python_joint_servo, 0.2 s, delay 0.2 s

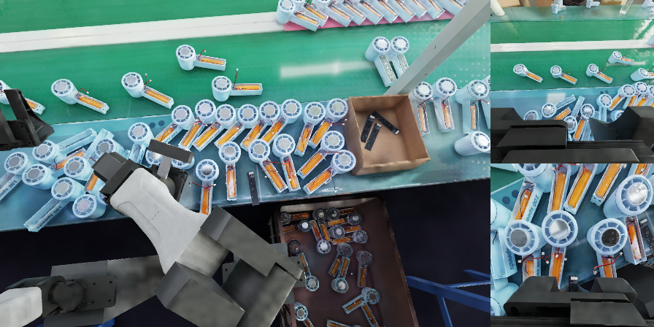R joints 50 95 60 -49 17 73, 196 -17 42, 29 -12 -95, -41 -91 -1, 17. L joints 0 74 70 -42 0 1, 333 226 213, 70 -1 -71, -3 -100 -1, 74. Camera 71 -192 671, 32 -3 -95, -10 -100 0
right.servo_j([0.866, 1.653, 1.043, -0.858, 0.302, 1.273])
right.gripper.move(0.017)
left.servo_j([-0.006, 1.287, 1.230, -0.735, 0.008, 0.018])
left.gripper.move(0.074)

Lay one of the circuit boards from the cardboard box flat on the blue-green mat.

right.servo_j([0.791, 1.718, 1.017, -0.755, 0.294, 1.198])
right.gripper.move(0.011)
